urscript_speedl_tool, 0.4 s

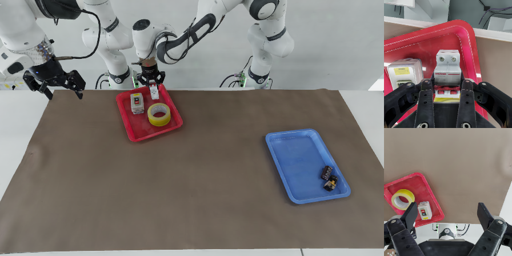R -389 523 494, 0 100 8, -100 0 -5, 89. L -181 804 838, 1 100 3, 99 -1 16, 36. Camera 889, 2 81 59, 100 -2 0

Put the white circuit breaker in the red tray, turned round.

speedl(in_tool([0.000, 0.000, 0.000, 0.00, 0.00, 0.00]), a=5) # right
rq_move(0) # right
speedl(in_tool([0.000, 0.005, 0.033, 0.00, 0.00, 0.01]), a=5) # left
rq_move(255) # left
